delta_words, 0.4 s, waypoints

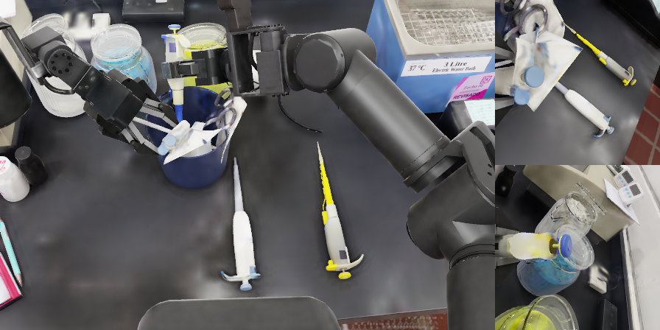R -110 698 609, -78 52 36, 62 50 61, 20. L -121 693 470, 59 81 -4, -59 39 -71, 41. Camera 864, 2 86 52, 100 -2 0

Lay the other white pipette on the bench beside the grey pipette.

R tipaway 0 close 20 L right 6 down 8 near 3 tipaway 0 open 1
